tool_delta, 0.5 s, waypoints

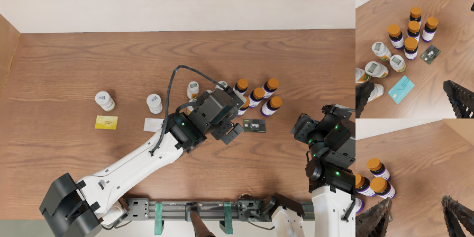R 409 613 202, 34 58 74, 91 0 -41, 69. L 132 597 221, 54 72 45, 64 0 -77, 94. Camera 788, -2 94 33, 100 2 0

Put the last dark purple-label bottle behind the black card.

R500500500500500500499 L498499499500500500501
